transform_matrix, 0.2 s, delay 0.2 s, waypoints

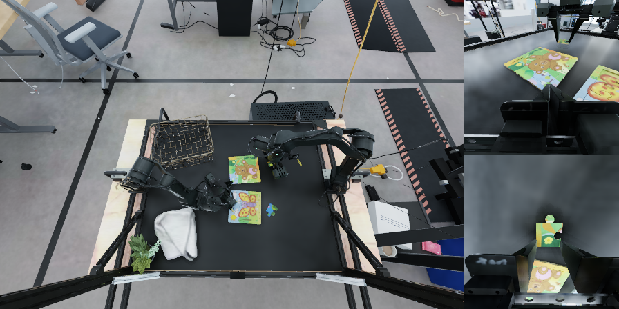R 103 -172 29, 0 0 -100, -95 -31 0, 39. L 11 25 13, 62 -68 -39, -74 -68 0, 0. Camera -247 14 910, 42 0 -91, 0 -100 0
right matrix: 0.314 -0.949 -0.002 0.103 -0.949 -0.314 0.004 -0.172 -0.005 0.001 -1.000 0.029; gripper: 0.039
left matrix: 0.264 -0.736 0.623 0.011 -0.284 -0.677 -0.679 0.025 0.922 0.002 -0.388 0.013; gripper: 0.000

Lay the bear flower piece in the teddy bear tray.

right matrix: 0.213 -0.977 0.000 0.113 -0.977 -0.213 0.012 -0.093 -0.012 -0.003 -1.000 0.042; gripper: 0.036
left matrix: 0.270 -0.741 0.614 0.011 -0.286 -0.671 -0.684 0.025 0.919 0.009 -0.394 0.013
